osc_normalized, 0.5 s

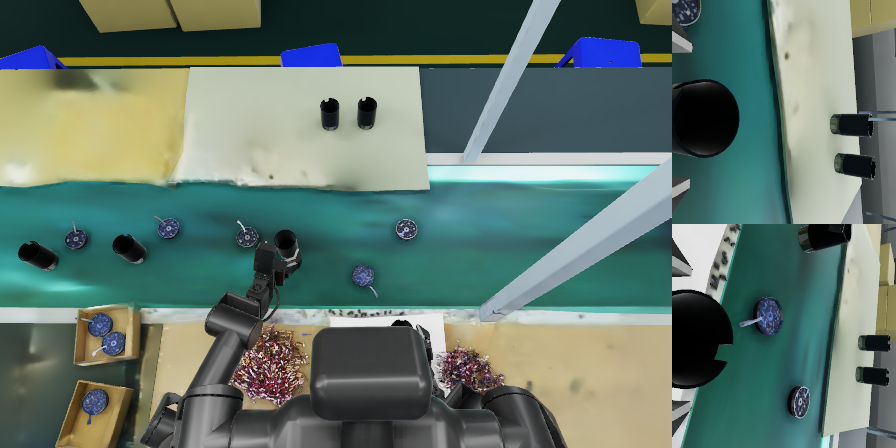R 247 -118 72, 83 25 -50, 29 -96 0, 88. L 480 207 77, 85 -19 -50, -22 -98 -1, 88. Camera 45 30 1313, 38 2 -92, 1 -100 -2

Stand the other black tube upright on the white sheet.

[0.000, 0.000, -0.002, 0.004, -0.005, -0.001, -0.66, 0.093, -0.022, -0.097, 0.004, 0.009, 0.005, -0.62]
